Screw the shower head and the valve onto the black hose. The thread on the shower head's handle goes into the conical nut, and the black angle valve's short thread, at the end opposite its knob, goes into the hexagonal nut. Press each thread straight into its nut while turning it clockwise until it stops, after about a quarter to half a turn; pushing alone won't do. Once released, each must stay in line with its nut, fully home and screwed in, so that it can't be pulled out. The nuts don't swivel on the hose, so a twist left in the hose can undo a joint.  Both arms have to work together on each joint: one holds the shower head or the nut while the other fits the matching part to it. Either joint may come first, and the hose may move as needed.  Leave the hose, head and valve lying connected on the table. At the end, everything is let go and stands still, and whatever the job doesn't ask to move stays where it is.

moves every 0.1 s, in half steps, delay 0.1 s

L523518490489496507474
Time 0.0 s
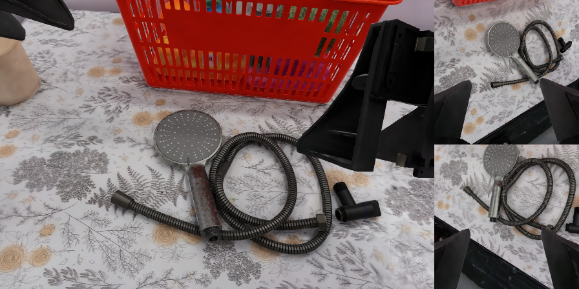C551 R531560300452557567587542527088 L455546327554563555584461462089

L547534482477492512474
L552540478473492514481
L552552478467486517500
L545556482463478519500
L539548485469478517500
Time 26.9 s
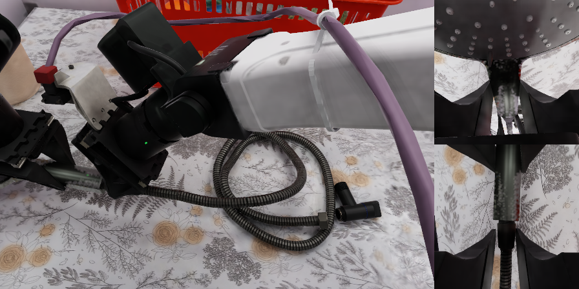C551 R465595309427568503519516597023 L444600313508600504523494597031

R504512496 L494502519506510501490
R506512498 L495502516504510502490
R506510498 L497502512504506502490
R506508498 L497498512504504502490
R506504498 L497494510
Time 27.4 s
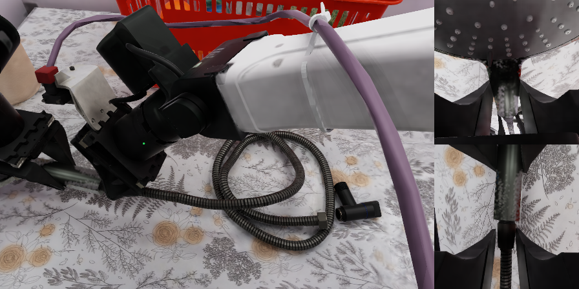C551 R464596309427568503521519596023 L444601314509600504527494596031

R506504498 L497494508
R506504498 L497494508
R506504498 L497494508
R506504498 L497496506
R508506495 L498496504
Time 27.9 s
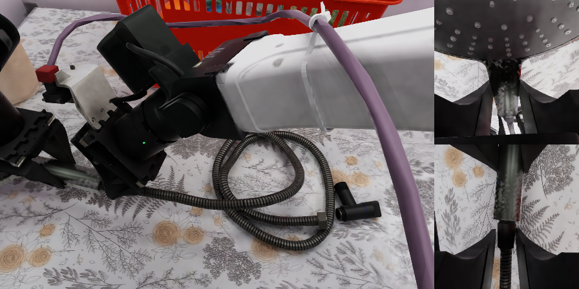C551 R464596309427568503521518596023 L444601315509599505528493596031

R507506493 L498498504
R507506493 L498498502
R507506493
R507506493
R507506493
R507506493
R507506493
R507506493
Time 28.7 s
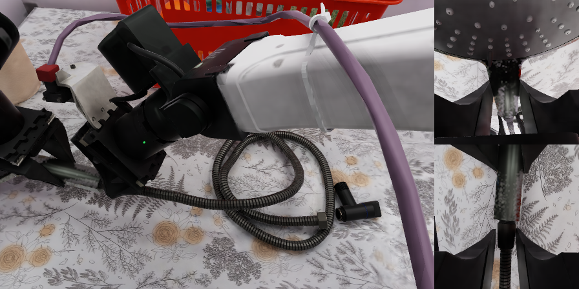C551 R464596309426567503521518596023 L444600315508599505528492596031

R507506493
R506504496
R504502498500498498515
R502500498500500498515 L500500500
R514484499500500500514 L500508500498500498490
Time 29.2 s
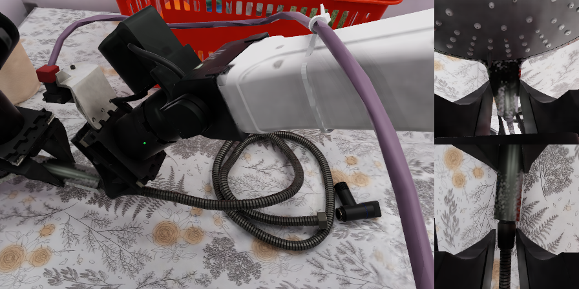C551 R465597308427569502520518596029 L443600315508600506528492596031

R513454509505502510500 L504514498496500494490
R528416518512502519500 L507528493489500491490
R546384522516502527500 L509542491485498487490
R566376525521502530500 L511554489481498486490
R578384524523500530500 L515558487481498484490
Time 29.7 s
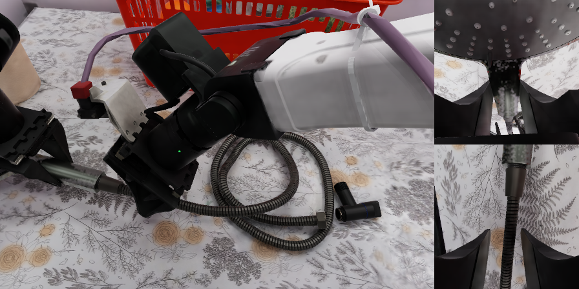C551 R478597305432573498519521596037 L441603316506600504530494595031

R588412521520498528500 L517552485482498481490
R594434516518498525500 L519548482484498481490
R596448514518496525534 L518536478487496483490
R598454514520496524534 L518530474487496485490
R598456514522494524525 L518520470487496487514
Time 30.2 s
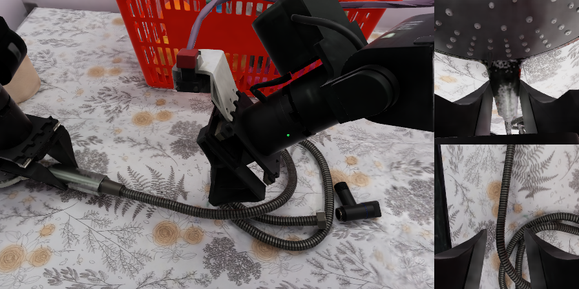C551 R502587305426567502519518597057 L441609318510600500531497595031

R598462516522492524500 L517516468485494487508
R600470516522490522500 L515500469485494489508
R601478514522490522500 L511482469485494489500
R603488509520488520500 L512458471493502491500
R605494505522486518500 L514436473499508490500
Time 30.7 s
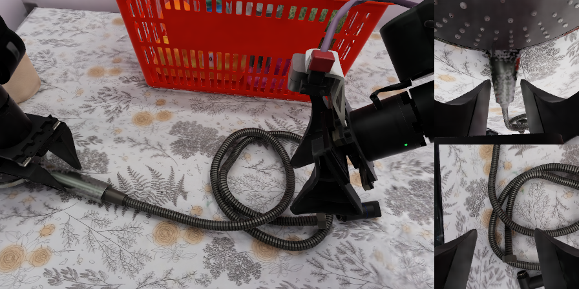C551 R528587305421561506518514597070 L441607319511599500530496595039

R603502505522486518500 L534428469513526489500
R604510501521484516500 L551430464523542488500
R600526500519484516500 L575446458529556488500
R596542500517484517500 L592460454535564487500
R575546504519484514500 L600478453535566487500
